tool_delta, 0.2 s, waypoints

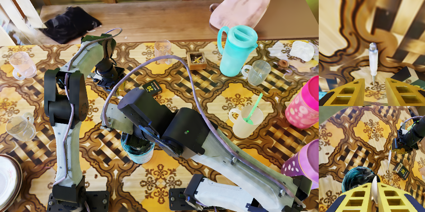R -86 582 275, -52 73 44, 26 -36 90, 6. L -166 815 528, 24 97 -11, 46 -1 89, 25. Camera 878, -1 87 49, 100 1 0

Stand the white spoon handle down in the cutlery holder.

R484489530497500500494 L500500509500500500501
